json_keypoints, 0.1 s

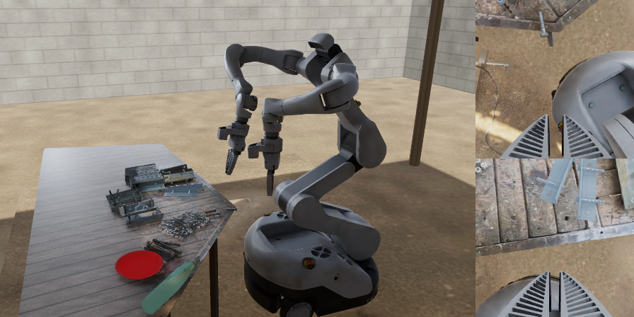R 415 -89 90, 26 0 -97, 0 -100 0, 12. L 321 184 90, 0 0 -100, -50 -87 0, 18. Base. Camera 1005 1736 854, -31 -89 -34, -94 33 0
{"right": {"points": [384.2, -89.5, 205.5, 414.9, -72.9, 89.6, 415.0, -105.0, 89.4]}, "left": {"points": [321.2, 184.1, 209.5, 311.5, 167.6, 89.5, 330.5, 200.5, 89.5]}, "base": [0.0, 0.0, 0.000]}

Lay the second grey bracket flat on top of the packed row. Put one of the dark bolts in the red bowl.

{"right": {"points": [384.2, -89.5, 205.6, 415.0, -72.9, 89.7, 415.1, -104.9, 89.5]}, "left": {"points": [321.2, 184.1, 209.5, 311.6, 167.7, 89.5, 330.5, 200.5, 89.5]}, "base": [8.8, -3.5, 0.000]}
